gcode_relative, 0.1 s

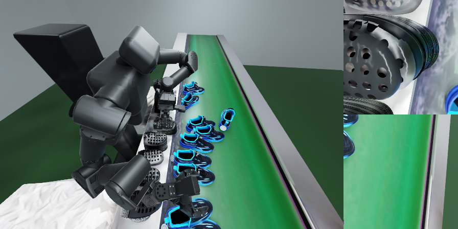R 370 -328 209, 77 23 -59, 26 -96 -4, 108. L 111 61 120, -17 -4 -99, 20 -98 1, 106. Camera 242 -412 782, -9 65 -75, 99 13 0

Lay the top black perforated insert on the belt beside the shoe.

T2 G91 G1 X-0.4 Y-0.2 Z-3.1 A0.0 B0.0 C0.0 S104.6
